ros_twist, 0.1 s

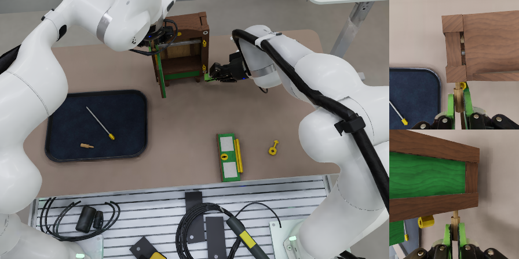R 556 -117 63, 20 76 -62, 5 -64 -77, 10. L 545 54 276, 26 1 -96, 7 -100 1, 10. Camera -163 -29 1156, 43 -2 -90, -8 -100 -1

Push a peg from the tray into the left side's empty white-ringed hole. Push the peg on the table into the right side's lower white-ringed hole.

right_twist: {linear: {x: 0.016, y: 0.002, z: 0.001}, angular: {x: 0.00, y: 0.00, z: 0.00}}
right_gripper: {position: 0.000}
left_twist: {linear: {x: 0.014, y: -0.001, z: 0.001}, angular: {x: 0.00, y: 0.00, z: 0.00}}
left_gripper: {position: 0.000}
